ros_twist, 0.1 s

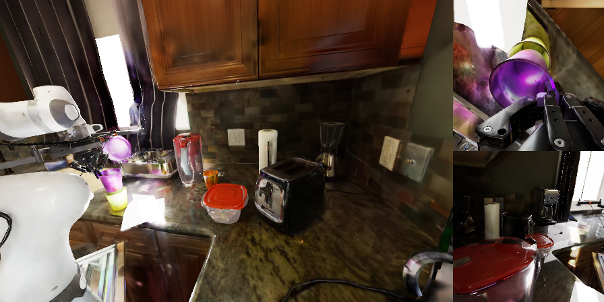R 69 389 173, 12 13 -98, -99 1 -12, 6. Camera 222 -421 426, 48 83 -29, 85 -52 -7

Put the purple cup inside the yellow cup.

twist: {linear: {x: -0.004, y: 0.002, z: -0.028}, angular: {x: 0.00, y: 0.00, z: 0.00}}
gripper: {position: 0.000}
